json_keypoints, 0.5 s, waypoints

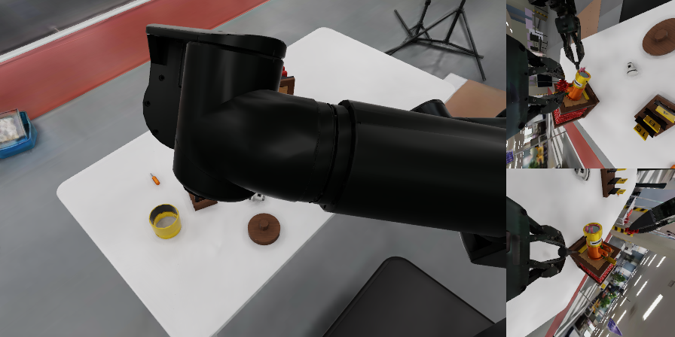R 448 -77 97, 91 -7 -40, 14 -86 48, 28. L 529 69 211, 19 -68 -70, 97 26 1, 33. Camera 73 535 789, 45 -44 -77, -70 -71 0
{"right": {"points": [338.3, -68.1, 144.7, 444.5, -56.2, 85.2, 451.3, -97.5, 108.1]}, "left": {"points": [506.2, 151.3, 295.1, 554.9, 76.1, 211.0, 503.9, 62.5, 210.2]}}

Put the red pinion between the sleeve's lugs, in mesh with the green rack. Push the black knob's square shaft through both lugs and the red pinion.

{"right": {"points": [336.6, -66.8, 143.7, 444.6, -66.5, 90.4, 447.5, -83.8, 100.0]}, "left": {"points": [524.0, 119.4, 318.8, 551.7, 38.0, 234.4, 532.7, 39.8, 228.7]}}
